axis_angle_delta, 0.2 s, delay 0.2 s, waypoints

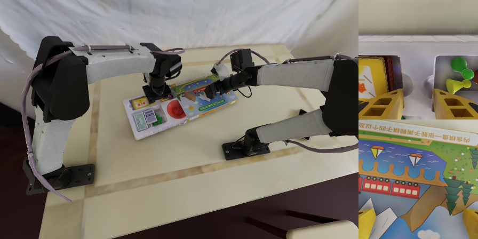R 304 -293 54, 48 20 -85, 41 -91 2, 94. L 273 -3 39, 7 6 -100, 26 -96 -4, 30. Camera -86 0 567, 42 -15 -89, -17 -98 8

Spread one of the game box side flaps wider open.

right position: -1.3 0.2 -1.4; rotation: -0.04 0.96 0.27 3.2
left position: 0.9 -1.9 -0.2; rotation: -0.59 -0.75 0.29 1.3; gripper: 0.0
